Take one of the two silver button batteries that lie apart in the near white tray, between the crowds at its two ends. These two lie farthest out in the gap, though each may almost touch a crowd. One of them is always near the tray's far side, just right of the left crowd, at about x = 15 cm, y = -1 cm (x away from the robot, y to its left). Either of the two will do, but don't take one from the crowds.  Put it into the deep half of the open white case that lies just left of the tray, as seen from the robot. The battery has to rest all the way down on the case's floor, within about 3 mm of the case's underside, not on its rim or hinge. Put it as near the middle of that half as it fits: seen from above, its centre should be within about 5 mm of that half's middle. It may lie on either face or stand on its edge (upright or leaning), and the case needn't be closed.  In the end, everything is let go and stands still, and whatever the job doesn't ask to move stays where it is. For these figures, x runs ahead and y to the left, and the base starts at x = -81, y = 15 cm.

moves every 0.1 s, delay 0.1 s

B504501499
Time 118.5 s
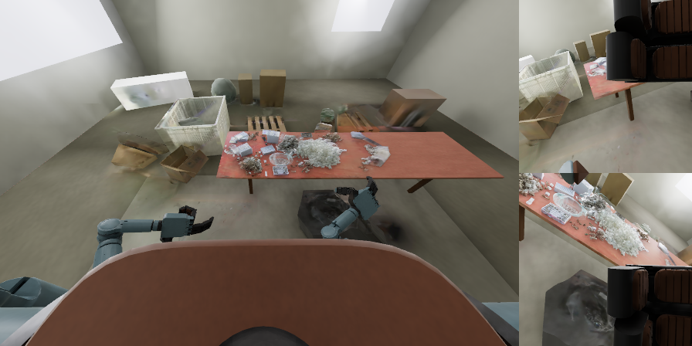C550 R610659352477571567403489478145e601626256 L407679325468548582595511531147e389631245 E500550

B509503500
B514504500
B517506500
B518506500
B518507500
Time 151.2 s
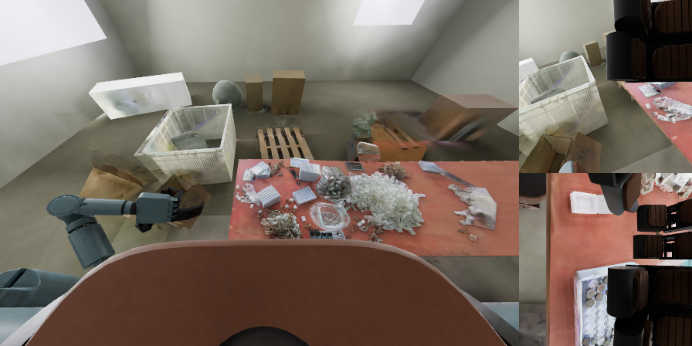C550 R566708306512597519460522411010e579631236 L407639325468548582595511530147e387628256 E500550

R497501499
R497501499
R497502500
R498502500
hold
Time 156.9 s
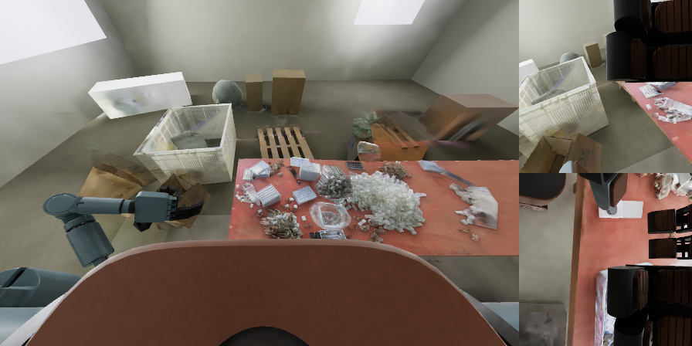C550 R566709299512597519460522411039e579631232 L407638326468547582595511530147e387628257 E500550

R500490500
R500489500500500500523
R500487500499500500523
R500484500500500500511
R500484500
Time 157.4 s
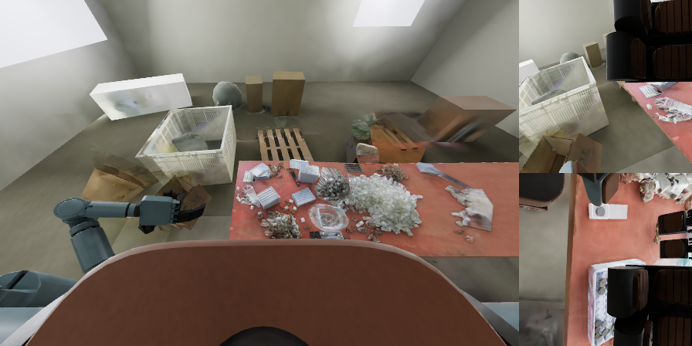C550 R566709299512597519460522411061e579631232 L406645326468547582595511530147e388630253 E500550

R500490500
R500495500
hold
hold
hold
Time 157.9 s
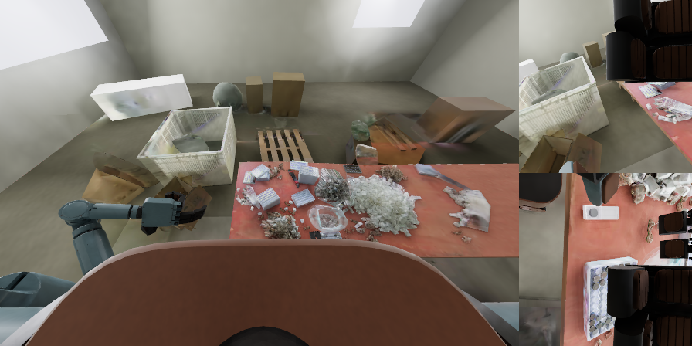C550 R565708299511597520459522411061e579631232 L406647326468547582595511530147e388630252 E500550

hold
hold
hold
hold
hold
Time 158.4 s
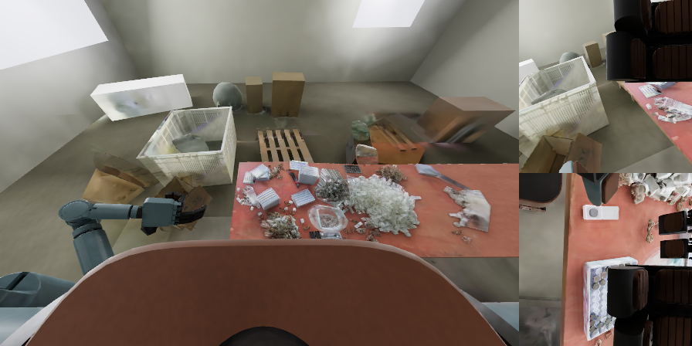C550 R565708299511597520460522411061e579631232 L407647326468547582595511530147e388630252 E500550

hold
hold
hold
hold
hold
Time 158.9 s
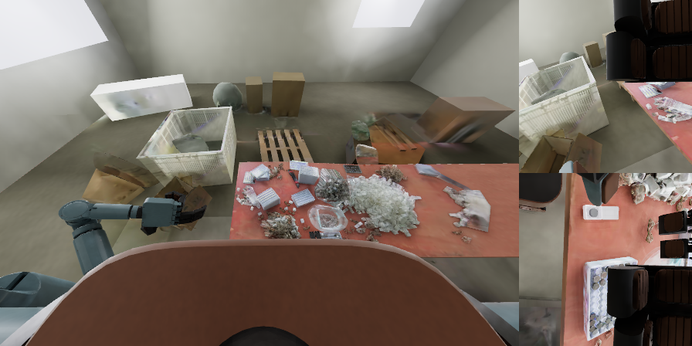C550 R565708299511597520460522411061e579631232 L407647326468547582595511530147e388630252 E500550

done
